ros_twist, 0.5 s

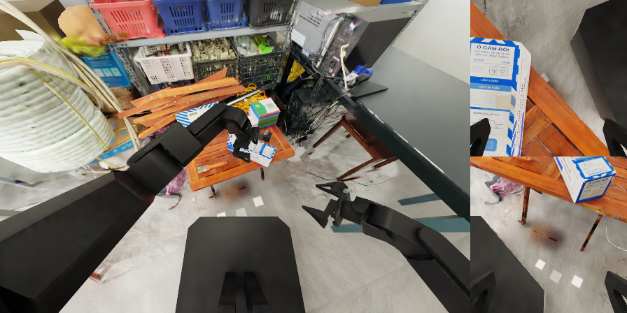R 325 -252 156, 52 55 -65, 72 -69 0, 99. L 520 -49 153, -17 -40 -90, -92 38 0, 99. Base. Camera 216 24 631, 50 0 -86, 0 -100 0

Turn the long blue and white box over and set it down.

right_twist: {linear: {x: 0.000, y: 0.000, z: 0.000}, angular: {x: 0.00, y: 0.00, z: 0.00}}
right_gripper: {position: 0.099}
left_twist: {linear: {x: 0.000, y: 0.000, z: 0.000}, angular: {x: 0.00, y: 0.00, z: 0.00}}
left_gripper: {position: 0.099}
cmd_vel: {linear: {x: 0.045, y: 0.023}, angular: {z: -0.025}}
